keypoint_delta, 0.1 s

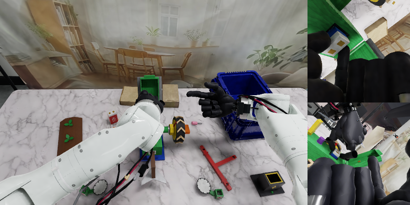R 149 438 452, -72 -69 9, 67 -72 -16, 52, tips -31 -122 202, -17 -187 199, -30 -137 94, -13 -136 82, 2 -128 80. L -10 550 430, 0 100 1, -5 -1 100, 22, tips -31 150 185, -20 170 179, -29 139 86, -18 136 76, 1 130 70. Camera 715, 0 73 68, 100 0 0

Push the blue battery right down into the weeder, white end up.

R500500500497503501503497499t501499500 L500502499500501492500500508t500500500i500500500
